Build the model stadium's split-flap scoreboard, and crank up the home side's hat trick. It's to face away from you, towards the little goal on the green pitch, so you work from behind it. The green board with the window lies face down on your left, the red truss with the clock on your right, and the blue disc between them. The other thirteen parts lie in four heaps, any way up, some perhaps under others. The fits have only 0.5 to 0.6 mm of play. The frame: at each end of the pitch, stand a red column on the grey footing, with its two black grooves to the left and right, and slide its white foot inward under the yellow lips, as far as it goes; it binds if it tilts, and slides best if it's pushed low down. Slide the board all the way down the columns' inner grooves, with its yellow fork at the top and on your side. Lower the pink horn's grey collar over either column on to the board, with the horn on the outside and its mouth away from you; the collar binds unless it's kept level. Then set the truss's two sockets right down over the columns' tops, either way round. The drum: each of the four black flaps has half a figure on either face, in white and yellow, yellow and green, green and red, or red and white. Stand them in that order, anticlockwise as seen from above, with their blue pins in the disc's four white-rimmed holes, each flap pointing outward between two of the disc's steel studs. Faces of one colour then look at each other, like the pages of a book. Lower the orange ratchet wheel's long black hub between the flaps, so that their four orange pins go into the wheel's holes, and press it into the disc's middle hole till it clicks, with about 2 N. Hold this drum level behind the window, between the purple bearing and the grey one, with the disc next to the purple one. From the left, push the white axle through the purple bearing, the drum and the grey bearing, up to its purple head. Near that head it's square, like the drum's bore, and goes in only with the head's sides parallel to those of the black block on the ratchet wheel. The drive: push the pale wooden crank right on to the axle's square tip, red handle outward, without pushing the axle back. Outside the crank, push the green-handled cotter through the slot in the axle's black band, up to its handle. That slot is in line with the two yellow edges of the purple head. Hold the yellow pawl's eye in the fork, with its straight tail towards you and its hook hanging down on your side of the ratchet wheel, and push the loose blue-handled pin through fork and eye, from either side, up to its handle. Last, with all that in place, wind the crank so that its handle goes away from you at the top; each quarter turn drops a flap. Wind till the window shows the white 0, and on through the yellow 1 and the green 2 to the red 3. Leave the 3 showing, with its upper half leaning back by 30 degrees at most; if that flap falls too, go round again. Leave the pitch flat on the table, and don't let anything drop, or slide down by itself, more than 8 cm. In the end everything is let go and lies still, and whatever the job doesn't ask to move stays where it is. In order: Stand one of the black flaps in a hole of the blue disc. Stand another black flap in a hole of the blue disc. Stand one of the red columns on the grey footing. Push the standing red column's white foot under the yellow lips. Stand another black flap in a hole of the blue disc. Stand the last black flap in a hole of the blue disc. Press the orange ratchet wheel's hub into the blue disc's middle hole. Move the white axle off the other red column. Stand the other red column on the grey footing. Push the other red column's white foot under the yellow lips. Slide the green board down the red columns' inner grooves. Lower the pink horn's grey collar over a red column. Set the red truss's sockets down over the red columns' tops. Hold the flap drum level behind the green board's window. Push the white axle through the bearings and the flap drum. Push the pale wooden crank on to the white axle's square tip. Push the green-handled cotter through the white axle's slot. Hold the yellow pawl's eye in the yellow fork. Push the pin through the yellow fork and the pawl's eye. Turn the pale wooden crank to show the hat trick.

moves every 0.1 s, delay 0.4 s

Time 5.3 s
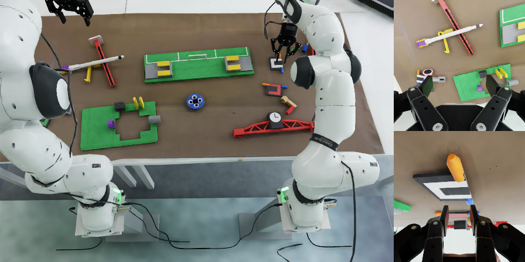C566 R592767458483573434597502477033e603693390 L386695441498600494599501487087e398633327

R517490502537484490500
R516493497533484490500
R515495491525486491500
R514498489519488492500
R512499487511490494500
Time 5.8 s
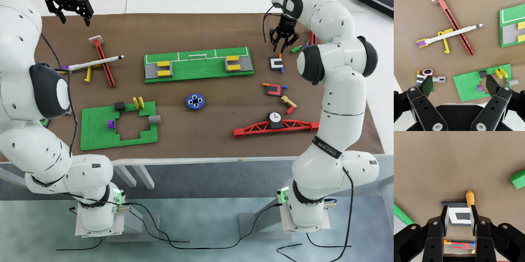C566 R591765474489595471599507485033e599668380 L386695441498600494599501487087e398633327

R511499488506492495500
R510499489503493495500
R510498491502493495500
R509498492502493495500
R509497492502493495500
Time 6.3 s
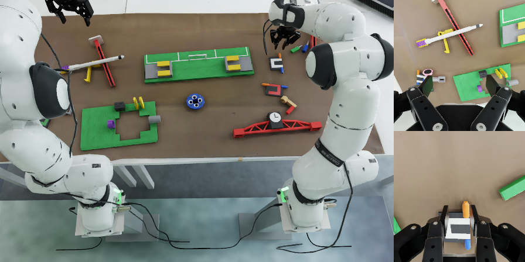C566 R592764476495600498600505494033e598653367 L386695441498600494599501487087e398633327

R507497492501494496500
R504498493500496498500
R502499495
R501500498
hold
